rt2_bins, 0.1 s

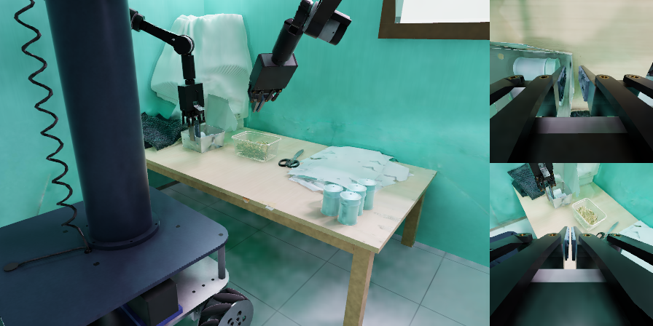R 402 -104 252, 33 64 -69, 89 -45 1, 3. L 461 276 68, 4 -2 -100, -99 -10 -4, 20. Camera -319 -758 452, 67 65 -36, 70 -72 0

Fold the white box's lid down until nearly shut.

0 128 128 128 128 128 128 243 128 128 138 128 128 128 187
